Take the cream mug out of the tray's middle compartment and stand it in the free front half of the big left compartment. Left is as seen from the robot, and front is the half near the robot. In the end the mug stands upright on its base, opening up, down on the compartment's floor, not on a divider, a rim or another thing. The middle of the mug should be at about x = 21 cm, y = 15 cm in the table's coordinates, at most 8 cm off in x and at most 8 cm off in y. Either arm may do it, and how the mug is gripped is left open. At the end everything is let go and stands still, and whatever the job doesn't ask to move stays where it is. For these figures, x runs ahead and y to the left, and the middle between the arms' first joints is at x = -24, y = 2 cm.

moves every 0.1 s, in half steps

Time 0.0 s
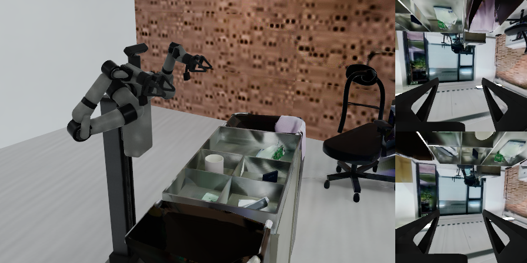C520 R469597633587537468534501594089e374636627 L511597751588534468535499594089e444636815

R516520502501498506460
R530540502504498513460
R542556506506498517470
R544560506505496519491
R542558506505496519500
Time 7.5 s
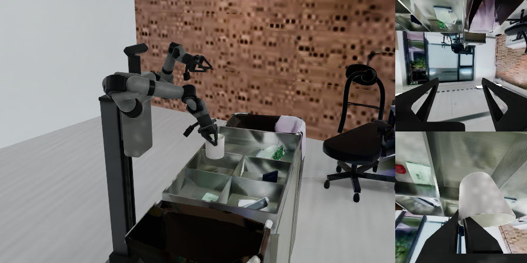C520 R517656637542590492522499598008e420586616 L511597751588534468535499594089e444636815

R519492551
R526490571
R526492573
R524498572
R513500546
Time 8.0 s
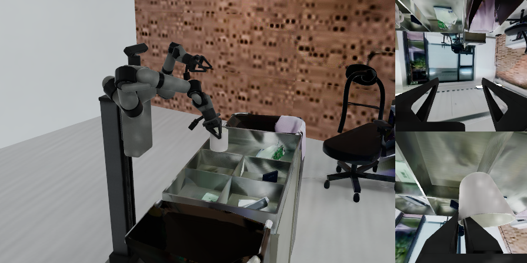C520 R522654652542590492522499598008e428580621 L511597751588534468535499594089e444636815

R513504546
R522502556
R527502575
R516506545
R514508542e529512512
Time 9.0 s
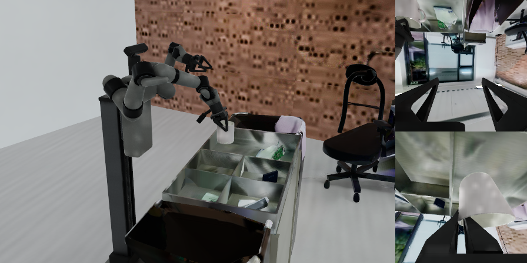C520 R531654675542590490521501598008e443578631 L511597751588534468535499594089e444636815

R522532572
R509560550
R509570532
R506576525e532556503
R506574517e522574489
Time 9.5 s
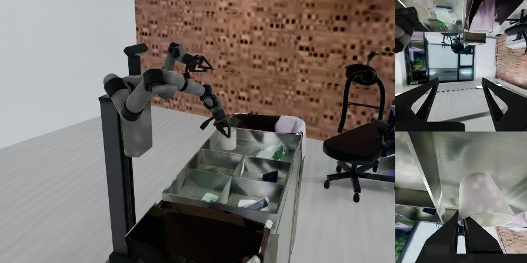C520 R535666685542590490521501598008e453586636 L511597751588534468535499594089e444636815

R499574510
R497560506
R499540508
R503520508
R505514507
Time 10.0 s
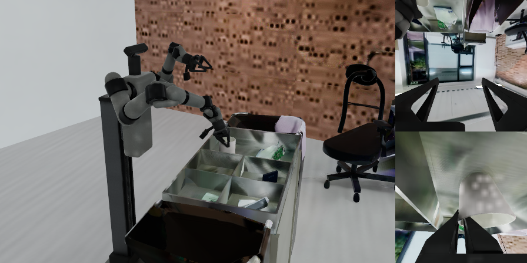C520 R535678686542590491521500598008e454600633 L511597751588534468535499594089e444636815

R501510506500500500528
R499508508500498500528
R497506508500498500522
R495508505
R495508505
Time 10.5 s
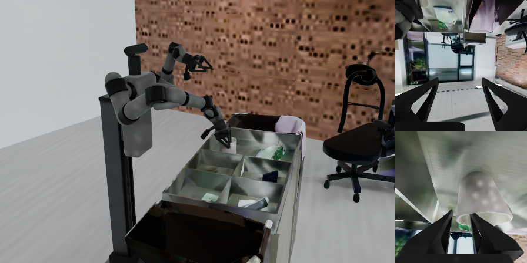C520 R536678686543590490522500598035e454602632 L511597751588534468535499594089e444636815

R495508505
R497506504
R497472504500498500509
R497438504500500500509
R482404501500500500506e476422498
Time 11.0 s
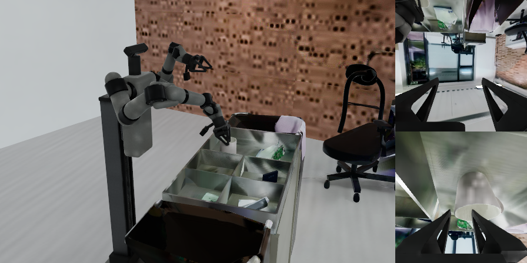C520 R534672687541591491521500598043e453599632 L511597751588534468535499594089e444636815

R469384493e459406492
R479422495
R497472493
R494506497
R492508499
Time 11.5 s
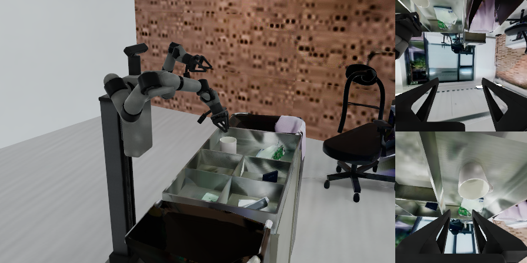C520 R532658687544589491521500598044e448588631 L511597751588534468535499594089e444636815

R492508499
R496506499
R498504498
hold
hold
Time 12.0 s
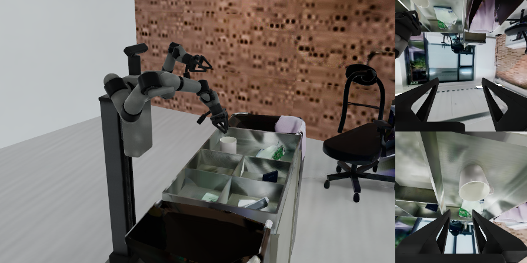C520 R531659686543590490521500598044e448588631 L511597751588534468535499594089e444636815

hold
hold
hold
hold
hold
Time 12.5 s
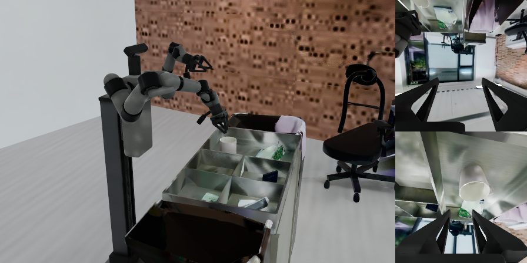C520 R531659686543590490521500598044e448588631 L511597751588534468535499594089e444636815

hold
hold
hold
hold
hold
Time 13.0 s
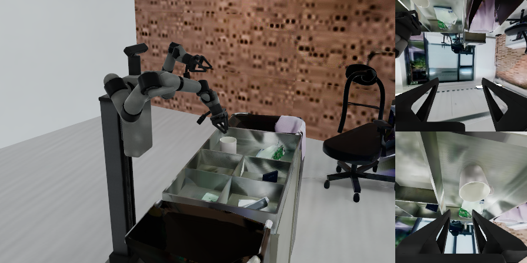C520 R531659686543590490521500598044e448588631 L511597751588534468535499594089e444636815

done
